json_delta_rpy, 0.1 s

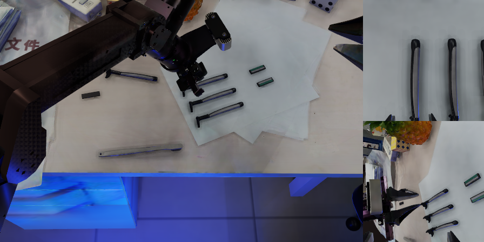R 411 -305 193, 48 74 -47, -3 -52 -85, 54. L 430 -69 56, 20 -50 -84, -93 -37 0, 23. Camera -1 -1 697, 44 -5 -89, -1 -100 5

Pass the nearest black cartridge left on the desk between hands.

{"right": {"grip": 0.63}, "left": {"position": {"x": -3.0, "y": 20.7, "z": -0.6}, "rotation": {"roll": 0.6, "pitch": 0.3, "yaw": -0.6}, "grip": 0.27}}
